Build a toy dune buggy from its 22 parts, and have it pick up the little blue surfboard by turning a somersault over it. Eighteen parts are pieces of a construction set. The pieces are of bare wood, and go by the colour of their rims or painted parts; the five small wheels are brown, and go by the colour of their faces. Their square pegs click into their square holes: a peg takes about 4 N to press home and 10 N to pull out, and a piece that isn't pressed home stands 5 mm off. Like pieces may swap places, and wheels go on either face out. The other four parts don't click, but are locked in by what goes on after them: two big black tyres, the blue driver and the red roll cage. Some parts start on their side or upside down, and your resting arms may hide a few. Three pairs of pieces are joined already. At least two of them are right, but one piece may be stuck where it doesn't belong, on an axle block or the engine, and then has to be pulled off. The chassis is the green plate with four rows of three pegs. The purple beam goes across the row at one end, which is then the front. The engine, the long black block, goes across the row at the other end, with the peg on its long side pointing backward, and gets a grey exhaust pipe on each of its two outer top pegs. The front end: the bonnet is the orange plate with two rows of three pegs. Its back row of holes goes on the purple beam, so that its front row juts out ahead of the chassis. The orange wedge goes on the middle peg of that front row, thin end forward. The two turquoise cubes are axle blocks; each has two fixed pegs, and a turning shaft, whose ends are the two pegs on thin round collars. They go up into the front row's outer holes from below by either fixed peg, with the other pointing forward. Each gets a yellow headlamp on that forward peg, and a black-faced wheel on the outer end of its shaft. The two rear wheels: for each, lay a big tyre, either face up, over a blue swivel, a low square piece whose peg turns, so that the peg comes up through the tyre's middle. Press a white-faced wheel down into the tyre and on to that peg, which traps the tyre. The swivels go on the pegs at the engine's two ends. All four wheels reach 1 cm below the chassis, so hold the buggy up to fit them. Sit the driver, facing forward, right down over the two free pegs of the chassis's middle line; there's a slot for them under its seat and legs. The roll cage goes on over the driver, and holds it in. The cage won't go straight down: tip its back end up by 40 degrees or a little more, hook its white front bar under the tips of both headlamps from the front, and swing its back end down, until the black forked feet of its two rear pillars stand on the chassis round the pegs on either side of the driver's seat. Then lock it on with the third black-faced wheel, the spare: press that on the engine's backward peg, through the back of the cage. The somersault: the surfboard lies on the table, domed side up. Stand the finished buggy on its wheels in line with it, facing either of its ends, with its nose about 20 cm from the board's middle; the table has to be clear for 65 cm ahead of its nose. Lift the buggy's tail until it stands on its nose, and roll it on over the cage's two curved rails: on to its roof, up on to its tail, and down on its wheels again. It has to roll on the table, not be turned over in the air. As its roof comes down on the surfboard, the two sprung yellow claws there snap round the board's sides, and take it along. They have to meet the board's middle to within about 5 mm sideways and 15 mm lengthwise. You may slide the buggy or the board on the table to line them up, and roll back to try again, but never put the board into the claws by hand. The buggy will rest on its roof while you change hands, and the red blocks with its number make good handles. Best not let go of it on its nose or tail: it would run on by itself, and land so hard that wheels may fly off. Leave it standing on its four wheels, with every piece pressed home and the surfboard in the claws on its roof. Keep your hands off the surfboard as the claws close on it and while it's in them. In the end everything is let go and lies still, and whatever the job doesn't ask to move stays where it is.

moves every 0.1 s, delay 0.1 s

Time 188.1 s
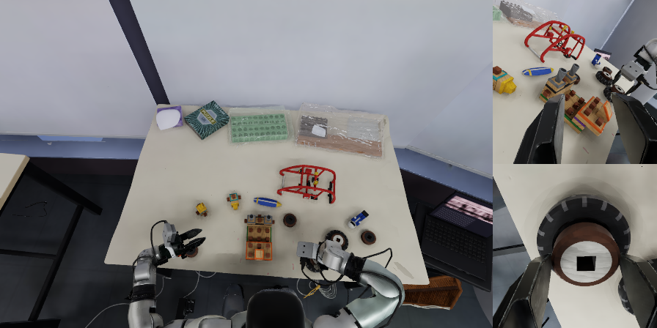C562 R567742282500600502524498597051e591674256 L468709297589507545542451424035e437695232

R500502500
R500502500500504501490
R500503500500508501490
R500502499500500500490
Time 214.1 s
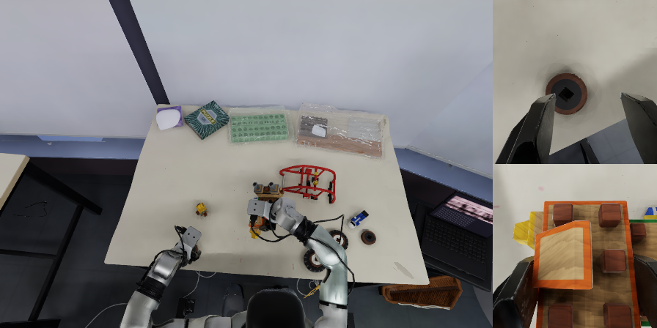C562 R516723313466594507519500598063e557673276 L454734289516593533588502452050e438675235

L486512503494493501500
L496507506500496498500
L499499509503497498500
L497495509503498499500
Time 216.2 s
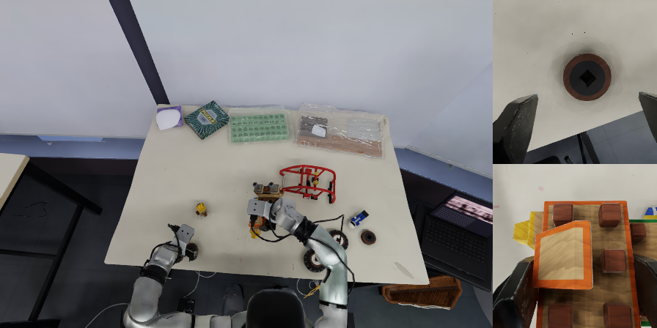C562 R516723313466594507519500598063e557673276 L449738289512596526591500458077e443667242

hold
L501508501499501500500
L503517502
L503513505
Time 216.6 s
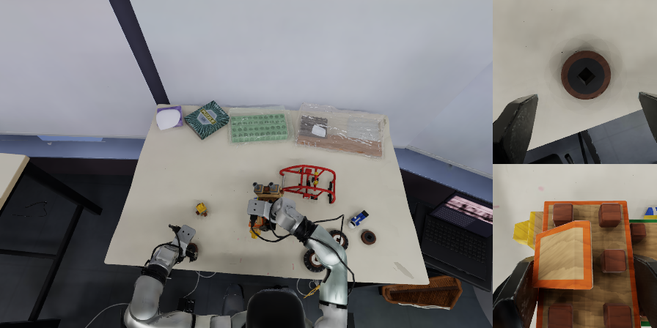C562 R516723313466594507519500598063e557673276 L449741288511597522590500457077e444667244

L503510509502500499500
L501510508
L501513506e500510508
L500507506502500500500e496510500
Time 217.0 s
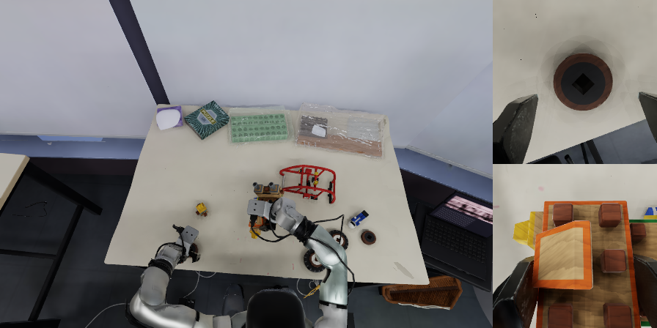C562 R516723313466594507519500598063e557673276 L450745289512597522590499456077e446667248

L499503507
L498502508503501502500
L497506504
L498507504
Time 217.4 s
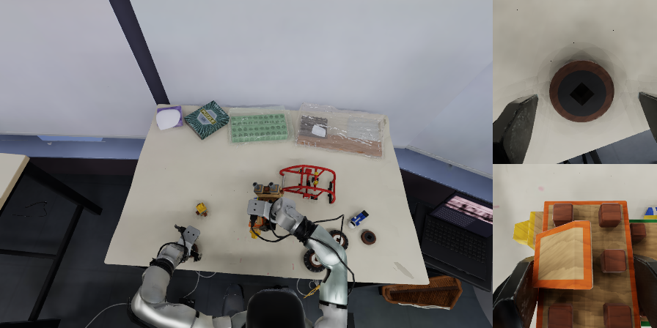C562 R516723313466594507519500598063e557673276 L451748290512597522590499456077e445670249

L497507503
L497507503e496510499
L497504503e496508497
L498498506
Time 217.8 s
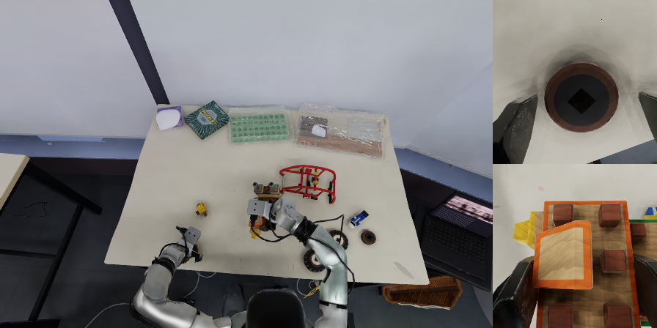C562 R516723313466594507519500598063e557673276 L451752289513597522590498456077e445672251

L496496506
L496498501
L496499501
L496499500
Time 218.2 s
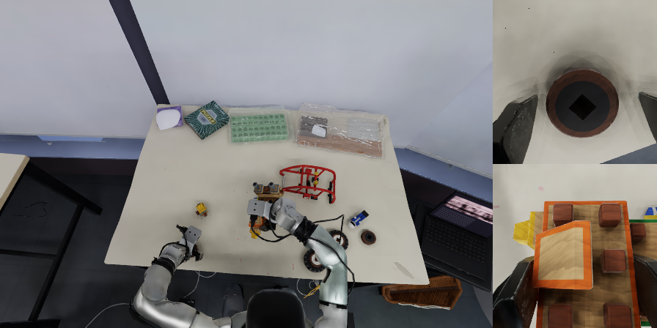C562 R516723313466594507519500598063e557673276 L451751291512596523590499456077e445672250

L496500500
L497500499
L498500500
hold
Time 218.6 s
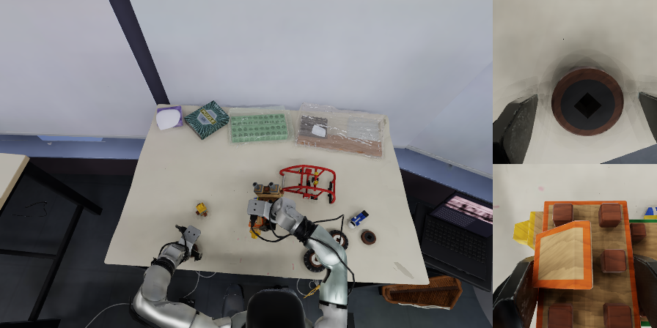C562 R516723313466594507519500598063e557673276 L450750291511596524590500456077e445672250

hold
hold
L500500500500500499461
L500500500500500499461
L501500500500500499474
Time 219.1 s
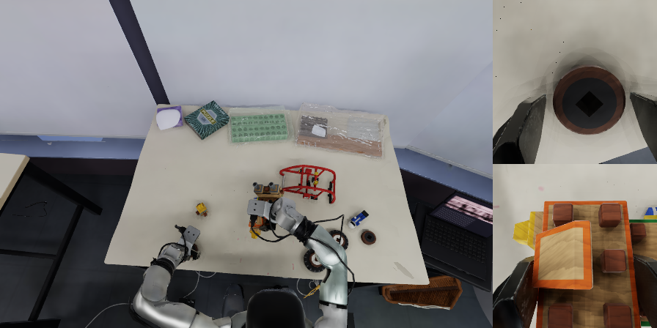C562 R516723313466594507519500598063e557673276 L450750291511596524590501457051e445672250

L501500499499500500488
L501500499499500500488
L501500499499500499488
R503500494500497506490 L502482500501499497490
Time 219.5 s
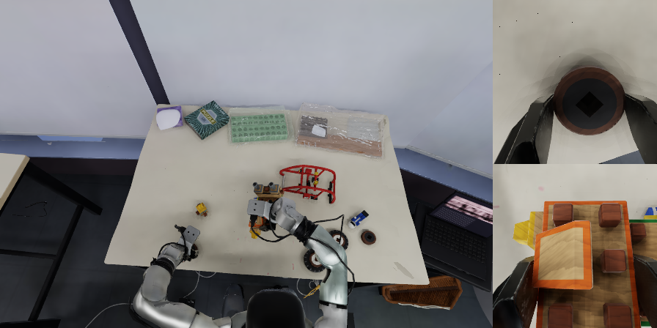C562 R516723313466594507519500598063e560674276 L450751291511597524590500457051e444672248

R507499488500494512490 L502464500503498495490
R510497481501489520490 L513454495508496486490
R507495475501485524490 L526455489511495477490
R505493472502483526490 L544468486512498470490
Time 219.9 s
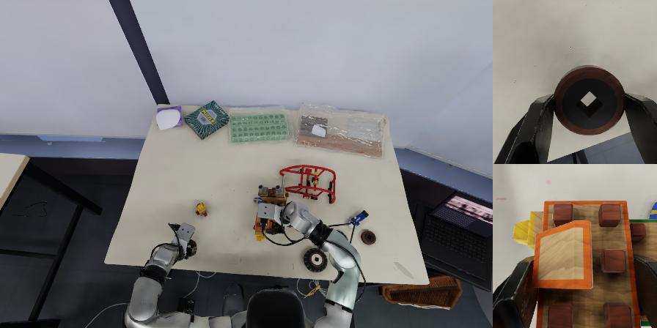C562 R523725308450586505513502599063e571677272 L452736291524590536593489464051e440673238

R504491472502483527490 L556478486512501468490
R503489472502483528490 L566488486512506467490
R504487473503483528490 L569491488513508465490
R503487477503485525490 L570495485512511465490
